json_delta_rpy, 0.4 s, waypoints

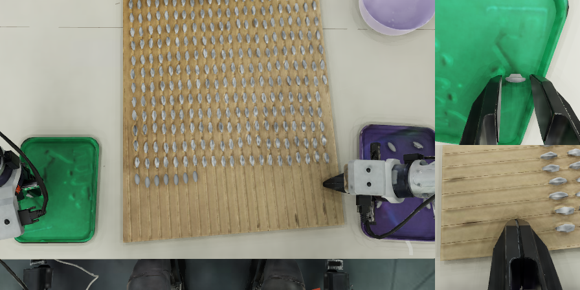R 245 -180 17, 3 73 -69, 100 -1 3, 0. L 221 303 17, -17 -4 -98, -21 98 0, 24. Camera 146 12 721, 22 -1 -98, 2 -100 1

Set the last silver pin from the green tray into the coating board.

{"right": {"position": {"x": -5.8, "y": -1.6, "z": -8.8}, "rotation": {"roll": -1.0, "pitch": 1.9, "yaw": -0.5}}, "left": {"position": {"x": 1.5, "y": -1.0, "z": 1.0}, "rotation": {"roll": -0.1, "pitch": -0.2, "yaw": -0.1}, "grip": 0.11}}
